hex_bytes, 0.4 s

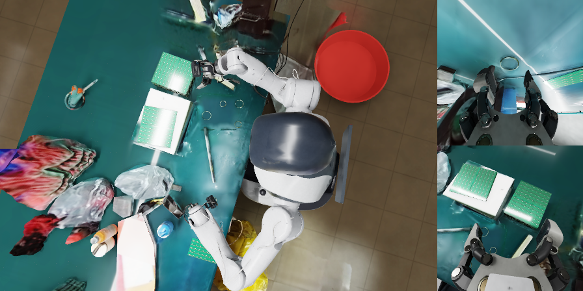R -121 1255 439, -80 60 -8, -11 -2 99, 121. L -131 1465 -277, -15 98 -9, 51 0 -86, 56. Camera 1505, 0 100 7, 100 0 0

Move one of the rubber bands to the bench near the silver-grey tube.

8008008008008008000008027F88438058018198A9
